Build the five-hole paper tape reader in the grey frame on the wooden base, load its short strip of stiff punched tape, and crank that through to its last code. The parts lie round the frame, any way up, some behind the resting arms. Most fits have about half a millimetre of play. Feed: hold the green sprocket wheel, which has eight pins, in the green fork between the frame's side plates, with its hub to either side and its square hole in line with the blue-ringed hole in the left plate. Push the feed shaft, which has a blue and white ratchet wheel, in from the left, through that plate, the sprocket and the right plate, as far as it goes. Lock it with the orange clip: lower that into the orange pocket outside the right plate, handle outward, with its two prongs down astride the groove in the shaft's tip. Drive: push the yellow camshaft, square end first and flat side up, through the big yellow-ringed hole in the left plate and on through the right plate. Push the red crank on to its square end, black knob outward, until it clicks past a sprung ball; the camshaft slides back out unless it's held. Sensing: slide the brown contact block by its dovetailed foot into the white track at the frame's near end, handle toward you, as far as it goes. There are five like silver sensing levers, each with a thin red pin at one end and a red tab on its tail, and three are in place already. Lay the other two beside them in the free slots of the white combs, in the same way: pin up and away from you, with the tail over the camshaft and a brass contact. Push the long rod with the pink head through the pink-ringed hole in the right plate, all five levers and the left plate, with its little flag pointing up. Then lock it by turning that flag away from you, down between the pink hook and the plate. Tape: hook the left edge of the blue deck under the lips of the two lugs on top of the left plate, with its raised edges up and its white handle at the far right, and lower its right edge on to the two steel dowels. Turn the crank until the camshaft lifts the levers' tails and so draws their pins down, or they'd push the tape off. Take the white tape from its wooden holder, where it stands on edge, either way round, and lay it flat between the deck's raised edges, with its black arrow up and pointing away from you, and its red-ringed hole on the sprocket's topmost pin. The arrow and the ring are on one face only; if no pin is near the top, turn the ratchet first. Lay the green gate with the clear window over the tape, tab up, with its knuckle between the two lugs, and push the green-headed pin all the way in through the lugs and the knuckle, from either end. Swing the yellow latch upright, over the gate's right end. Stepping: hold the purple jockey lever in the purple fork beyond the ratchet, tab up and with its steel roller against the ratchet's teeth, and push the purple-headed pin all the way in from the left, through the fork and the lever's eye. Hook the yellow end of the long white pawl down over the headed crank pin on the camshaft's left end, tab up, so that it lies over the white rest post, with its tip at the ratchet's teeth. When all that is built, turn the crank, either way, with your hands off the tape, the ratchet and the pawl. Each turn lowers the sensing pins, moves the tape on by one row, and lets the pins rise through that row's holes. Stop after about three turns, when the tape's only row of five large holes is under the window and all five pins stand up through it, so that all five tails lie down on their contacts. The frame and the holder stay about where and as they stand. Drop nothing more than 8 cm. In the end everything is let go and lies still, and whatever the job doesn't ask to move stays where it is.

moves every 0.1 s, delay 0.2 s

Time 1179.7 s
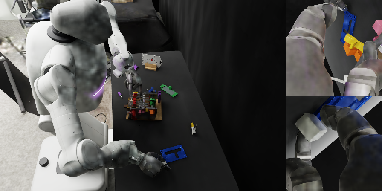C546 R530760377555576535454493588024e447671341 L487719459484542411553580528049e444648563

R500500500500500500477
R499500500500500500489
R500500500500500500489
R500500500500500500489
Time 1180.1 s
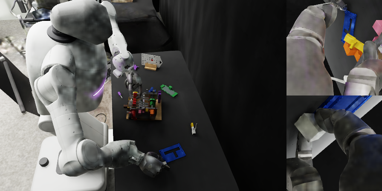C546 R530760377555576535454493588014e447671340 L487719459484542411553580528049e444648563

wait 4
R500496500
R500492500
R501486501500497499490
R500483502500494500490
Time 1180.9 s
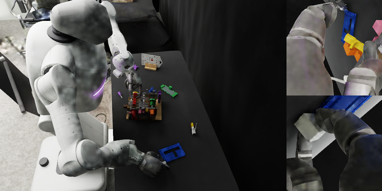C546 R529758377555576535454493588014e446669339 L487719459484542411553580528049e444648563

R500478503500490500490
R500475505500487499490
R500485502500493499490
R501496499
